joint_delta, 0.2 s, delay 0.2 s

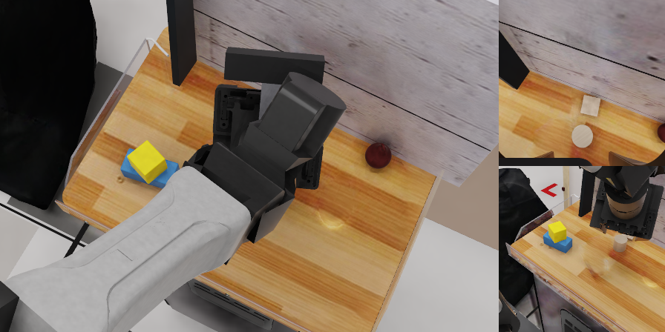R joints -12 80 41 -13 -22 -25, 321 -21 66, 64 24 -73, 35 -94 0, 63. Camera 56 -129 791, 31 16 -94, 44 -90 0

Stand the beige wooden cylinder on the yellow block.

R509526490532507509499
